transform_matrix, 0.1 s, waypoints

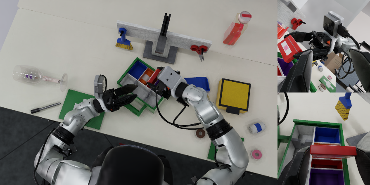R 351 13 113, 35 81 -47, 93 -36 8, 54. L 274 65 153, 48 -81 34, -72 -15 68, 49. Camera 74 -2 940, 25 6 -97, 24 -97 0
right matrix: 0.103 0.931 0.350 0.351 0.461 -0.357 0.812 0.013 0.881 0.078 -0.466 0.113; gripper: 0.054
left matrix: 0.495 -0.722 0.483 0.274 0.575 -0.145 -0.805 0.065 0.652 0.676 0.343 0.153; gripper: 0.049

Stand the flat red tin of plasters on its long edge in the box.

right matrix: 0.170 0.925 0.339 0.350 0.638 -0.365 0.678 0.014 0.751 0.101 -0.653 0.102; gripper: 0.013
left matrix: 0.495 -0.723 0.482 0.274 0.575 -0.143 -0.805 0.064 0.651 0.676 0.345 0.153; gripper: 0.048
